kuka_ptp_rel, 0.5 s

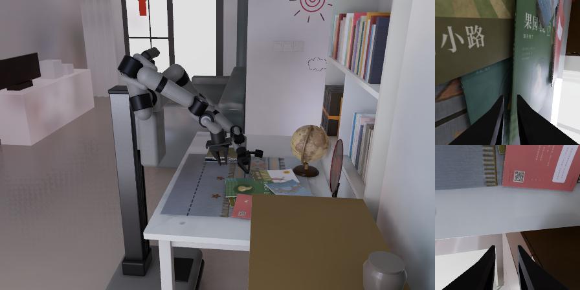R joints -109 70 -117 -99 20 10 -47, 359 -347 254, 18 0 -98, 98 -2 18, 21. L joints -29 39 -52 -82 106 34 -5, 456 42 48, 28 -78 -56, 4 -57 82, 13. Camera 461 -1761 845, -8 94 -34, 100 9 0

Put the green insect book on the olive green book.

R: GRIP(22.4)
L: PTP_REL {A1 1.07, A2 -5.10, A3 0.04, A4 3.53, A5 -2.06, A6 -2.68, A7 0.91}
L: GRIP(13.5)
